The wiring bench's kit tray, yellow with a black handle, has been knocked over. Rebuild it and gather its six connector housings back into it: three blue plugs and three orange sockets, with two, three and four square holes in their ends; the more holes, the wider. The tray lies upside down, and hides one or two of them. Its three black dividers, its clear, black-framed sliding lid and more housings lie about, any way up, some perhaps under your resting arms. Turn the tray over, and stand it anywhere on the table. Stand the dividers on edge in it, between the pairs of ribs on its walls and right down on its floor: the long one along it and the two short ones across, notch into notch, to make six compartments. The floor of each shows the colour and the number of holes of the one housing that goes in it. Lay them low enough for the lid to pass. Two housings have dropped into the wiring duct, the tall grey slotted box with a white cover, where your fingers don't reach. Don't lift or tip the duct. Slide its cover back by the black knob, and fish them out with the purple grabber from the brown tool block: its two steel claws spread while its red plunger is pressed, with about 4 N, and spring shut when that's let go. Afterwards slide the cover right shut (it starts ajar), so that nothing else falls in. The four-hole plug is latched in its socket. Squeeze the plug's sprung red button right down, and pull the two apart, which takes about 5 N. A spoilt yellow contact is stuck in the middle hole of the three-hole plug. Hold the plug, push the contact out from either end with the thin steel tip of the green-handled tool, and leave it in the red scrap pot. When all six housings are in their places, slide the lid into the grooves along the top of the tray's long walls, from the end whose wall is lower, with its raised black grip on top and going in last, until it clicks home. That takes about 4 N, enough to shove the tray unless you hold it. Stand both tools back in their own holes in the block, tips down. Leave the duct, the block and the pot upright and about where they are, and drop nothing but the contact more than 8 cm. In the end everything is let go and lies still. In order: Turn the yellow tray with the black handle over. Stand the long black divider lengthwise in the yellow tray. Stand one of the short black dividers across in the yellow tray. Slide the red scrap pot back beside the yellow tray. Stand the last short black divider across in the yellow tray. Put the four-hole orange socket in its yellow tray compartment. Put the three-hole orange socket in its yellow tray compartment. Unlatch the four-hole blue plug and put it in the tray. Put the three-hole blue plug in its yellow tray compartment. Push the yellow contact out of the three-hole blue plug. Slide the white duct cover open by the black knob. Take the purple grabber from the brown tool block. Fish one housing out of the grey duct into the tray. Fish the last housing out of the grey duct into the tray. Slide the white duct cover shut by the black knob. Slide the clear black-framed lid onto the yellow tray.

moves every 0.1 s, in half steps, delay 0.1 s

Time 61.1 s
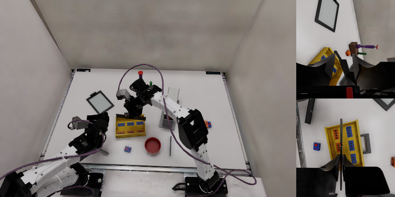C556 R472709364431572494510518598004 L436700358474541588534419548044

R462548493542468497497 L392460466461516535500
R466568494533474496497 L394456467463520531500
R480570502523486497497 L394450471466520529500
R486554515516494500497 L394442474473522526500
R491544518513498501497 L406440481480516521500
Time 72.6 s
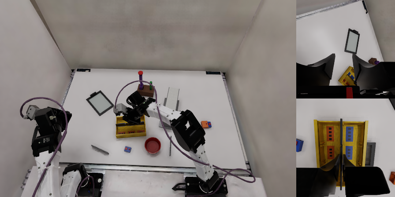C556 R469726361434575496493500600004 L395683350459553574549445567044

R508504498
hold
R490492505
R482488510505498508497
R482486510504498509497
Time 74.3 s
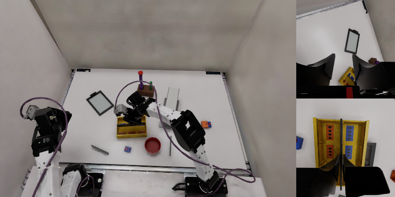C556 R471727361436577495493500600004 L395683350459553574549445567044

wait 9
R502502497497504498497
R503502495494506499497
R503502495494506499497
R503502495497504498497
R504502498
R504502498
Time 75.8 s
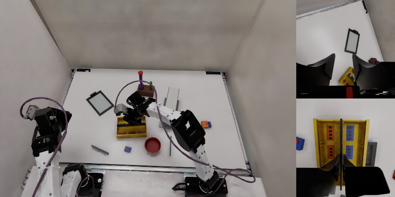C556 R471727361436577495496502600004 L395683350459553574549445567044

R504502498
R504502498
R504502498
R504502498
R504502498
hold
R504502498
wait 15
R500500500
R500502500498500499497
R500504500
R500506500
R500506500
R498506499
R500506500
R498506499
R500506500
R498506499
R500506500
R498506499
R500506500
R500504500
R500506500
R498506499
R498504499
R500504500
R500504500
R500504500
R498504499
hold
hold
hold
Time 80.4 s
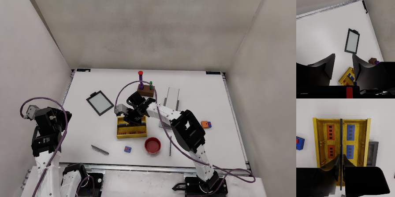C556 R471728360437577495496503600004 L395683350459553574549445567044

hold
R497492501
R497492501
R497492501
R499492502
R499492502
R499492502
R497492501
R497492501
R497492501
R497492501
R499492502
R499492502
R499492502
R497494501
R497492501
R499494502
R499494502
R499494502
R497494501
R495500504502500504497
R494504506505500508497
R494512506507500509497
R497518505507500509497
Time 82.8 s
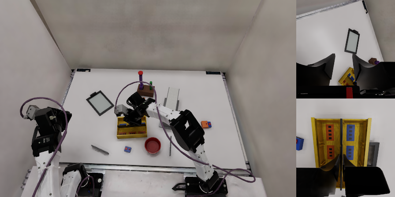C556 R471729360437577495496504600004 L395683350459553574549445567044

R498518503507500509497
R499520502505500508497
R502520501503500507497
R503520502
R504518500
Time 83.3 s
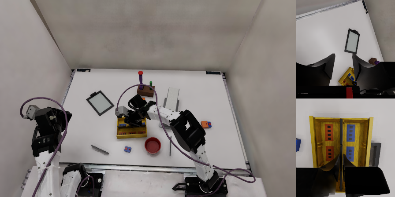C556 R471731360435575496496501600004 L395683350459553574549445567044

R504516500
R504512500
R504510500
R504510500
R504510500
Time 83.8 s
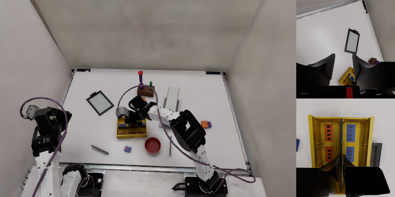C556 R471733360434575497496501600004 L395683350459553574549445567044

R502506501
hold
hold
hold
hold
R503504499
R502504501
R503504499
hold
R503504499
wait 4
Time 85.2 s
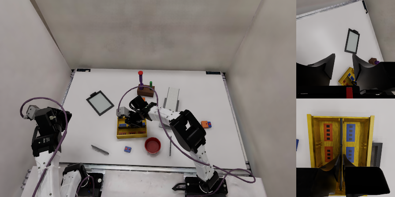C556 R471733360433574497496500600004 L395684350459553574549445567044

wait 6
R502502501501500498515
R502502501499500497515
R500502500501500498514
hold
hold
hold
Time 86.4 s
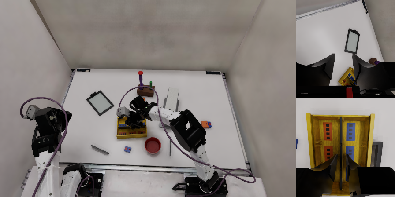C556 R472734360433574497496501600018 L395684350459553574549445567044

hold
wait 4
R500478496497500498500 L516524489487502490500
R501456491493500496500 L531548476477502479500
R509432493492506493500 L551578458462500470492
R514416497492512493500 L562600447452498464492
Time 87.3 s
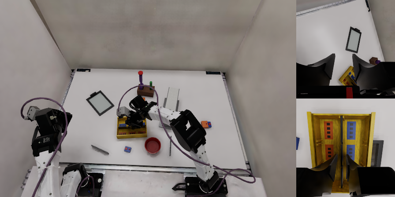C556 R472732360435576496497502600018 L396686349461558571547446570043

R540412496487530487500 L574614439442498468489
R559410496481546484500 L572620434439494473494
R579408496477562479500 L570624430436490482491
R592406502476572478500 L563624430437486492494
R599412506476578478500 L560620431441484504500
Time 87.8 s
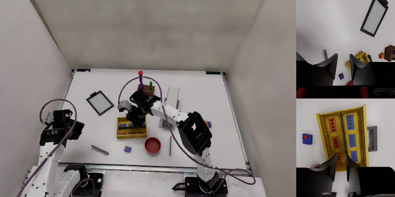C556 R479719359441581501516510598018 L411706341476584549541463583029

R600420504477580479500 L557616432444486515500
R598434500479580480500 L545596436453492521500
R599444499480580479500 L533578445461496523500
R598454500482582480507 L508544463477494519500
R598460503484582481507 L494522475488494516500
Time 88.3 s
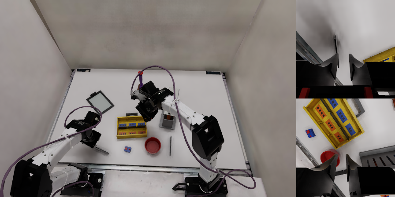C556 R496707359456589514558516580018 L425726331473594519544495590027

R601466503485584482512 L484506484497494512500
R601470503485584482508 L482500487497496512500
R600478500487584483512 L483502485496498511500
R602484498487584483507 L485500486496498511500
R603490496489584484511 L486500485495500509500
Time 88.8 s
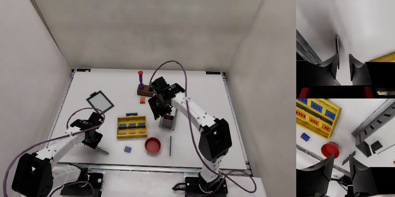C556 R513702360475594523590514542035 L425728331470594517542497591027

R606496494490584482507 L488500486496500507500
R608502491491584480511 L491502488495500504500
R608504488491584480507 L493502491
R608504488494584480511 L498500496
R609504489495584478507
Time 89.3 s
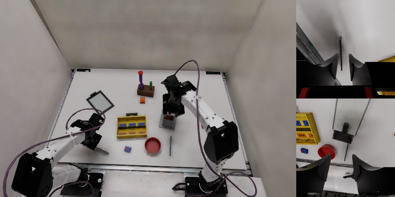C556 R530701360495597525600507495050 L423728329467593515541500591027

R611502490497584477510
R612502488499584478506
R615504487503584476500
R617504488504584474500
R617506488507582474500
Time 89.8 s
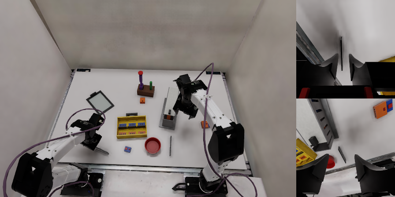C556 R548701360516596522586497449060 L423728328467593515541501591027

R616510490508582472500
R618518487508582472500
R618520490510582471500
R620530491514582469500
R621538493515582467500
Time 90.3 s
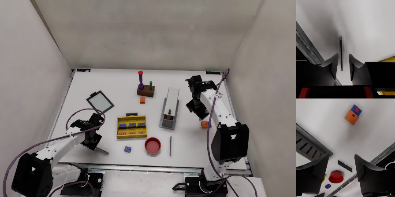C556 R566703360536592514552492415060 L423728329467593515541500591027

R620554498518580466500
R621566505522578464500
R617582503520574463500
R614594501515570463500
R594582496510554468500
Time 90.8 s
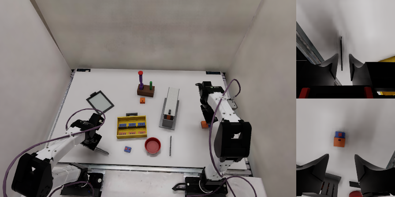C556 R585713359553585501508496400060 L423728329467593515541500591027

R576568490505542473500
R552540491501526479500
R535522493499514483500
R524514491497508486500
R521510489496504488500
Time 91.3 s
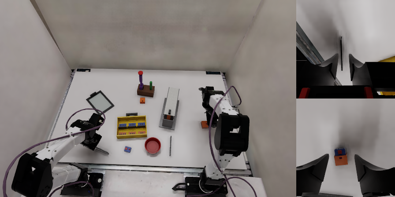C556 R594722360559580493487500401060 L423728329467593515541500591027

R520510486495504490500
R518512485493504489500
R516512484492504490500
R512510488494502494500
R506506490
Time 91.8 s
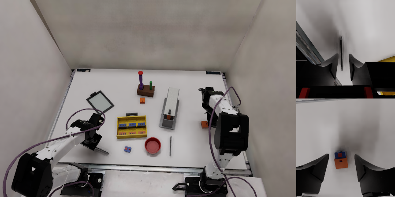C556 R596723359562578491486500401060 L423728328467593515542500591027

R503500495
hold
R498496503
R498496503
R498496503
R498496503
R498498503
R498496503
R498496503
R498496503
R498498503
R498496503
R498498503
R498498503
R498498503
R498498503
R498498503 L500512504503500499500
R498498503 L500522507
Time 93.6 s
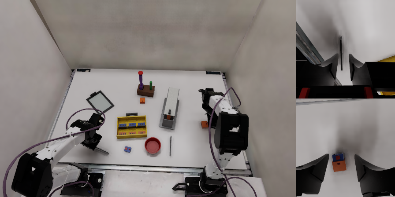C556 R597724358563577489485499401060 L423728329467593515542500591027

R498498503 L499528509504500500500
L499524509
L499522509
L498522503
L496522500
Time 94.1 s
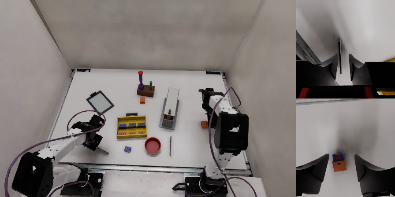C556 R597724358563577490485499401060 L424731329468593517542498591027

L493524496496498502500
L495522497
L495518497
L495512497
L496508500
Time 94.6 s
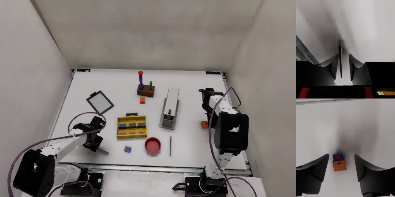C556 R596724358563577490485499401060 L423734329468593516542498591027

L497506498
L495506497
L495506497
L495506497
L497504498
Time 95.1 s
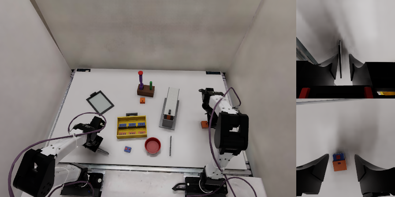C556 R596724358563577490485499401060 L423735329468593516542498591027

hold
hold
hold
L497500501501500503474
L497500501499500502474
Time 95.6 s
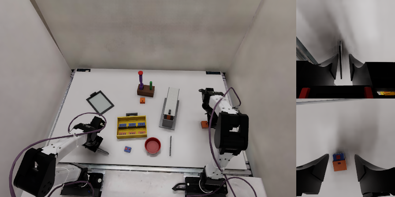C556 R596724358563577490485499401060 L423735329467593516541499591022

L497500501499500502484
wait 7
L500476500
L498452499
L509432508503506499498
L523416523507512497498
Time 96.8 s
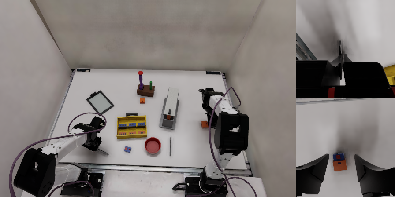C556 R596724358563577490485499401060 L423734328467593514541501591003

L560424555510526492498
L589440572506542490498
L614452585504554489498
L627458591504560486498
L635456598508562484498
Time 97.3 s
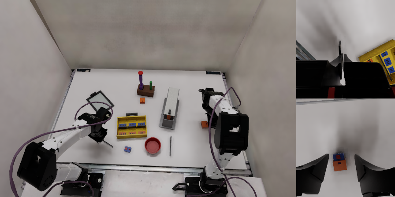C556 R596724358563577490485499401060 L434724339472593521556498583003

L640452601510564483498
L642452602510564483498
L643452600510564483498
L634456595512558484498
L625458587513554482498
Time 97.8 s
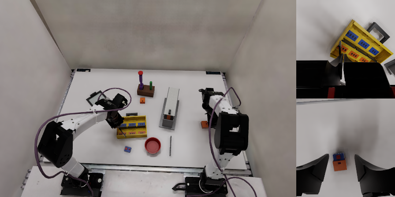C556 R596724358563577490485499401060 L456720357486594531580493559003

L594478561512538484498
L567496540511526486498
L544512517506516490498
L532520505504512493498
L526518499501510494498
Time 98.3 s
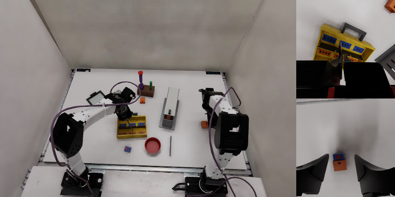C556 R596724358563577490485499401060 L466720367495593536588487545004

L522512495501508494498
L522500499502508492498
L523494500502508492498
L523492500502508492498
L522492499502506492498
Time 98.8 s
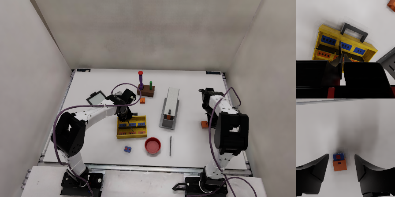C556 R596724358563577490485499401060 L467723366495593536589488544004

L522492499501506494498
L515492498500504496498
L510492499
L503492502
L501494505
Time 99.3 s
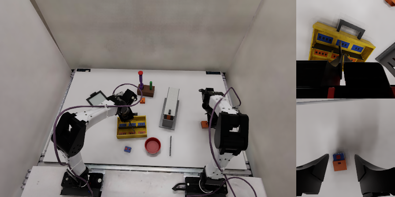C556 R596724358563577490485499401060 L469723366499593536590486542004

L500494504
L500492504
L500494504
L500494504
L500494504
L500494504
L500494504
L499496502
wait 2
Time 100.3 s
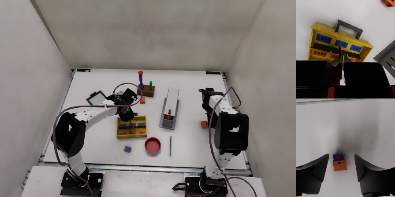C556 R596724358563577490485499401060 L470722366499593536590484542004

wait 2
L497506501
L498512503
L497518505
L499524506
L498528503501506503498
L496532502500508504498
L489532498498520511498
L484532495497530517498
L480532490497540521498
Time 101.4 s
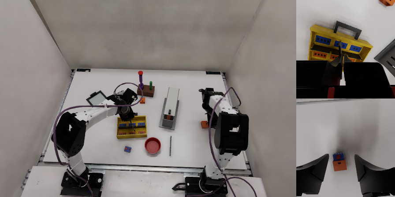C556 R596724358563577490485499401060 L470722367500593537592485537004

L478532489497546524498
L479530492497544521498
L481530493498540520498
L481528493497534517498
L484528492498528515498
